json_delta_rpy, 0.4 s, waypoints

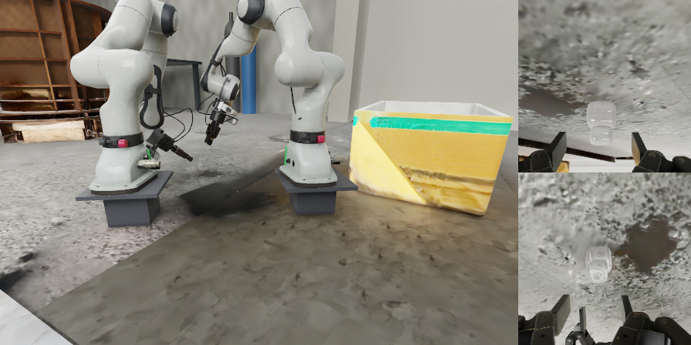R 505 83 146, -14 40 -91, -94 -33 0, 56. L 469 181 74, 32 -70 -64, 91 42 0, 70. Camera -918 -55 435, 95 -9 -31, -9 -100 0

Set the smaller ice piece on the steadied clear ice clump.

{"right": {"position": {"x": 2.3, "y": 2.5, "z": -0.6}, "rotation": {"roll": 0.2, "pitch": -0.2, "yaw": 0.0}}, "left": {"position": {"x": -0.3, "y": -0.5, "z": -1.7}, "rotation": {"roll": 0.3, "pitch": -0.1, "yaw": -0.3}}}
